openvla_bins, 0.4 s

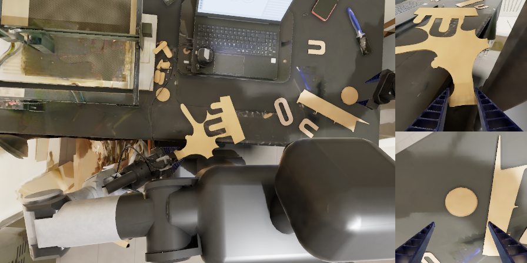R 674 -158 974, -9 0 100, -44 90 -4, 91. L -68 88 943, 77 -35 53, 40 92 2, 45. Camera 992, 9 -1 -100

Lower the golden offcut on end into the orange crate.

128 128 128 128 128 128 226 82 120 85 116 130 164 0
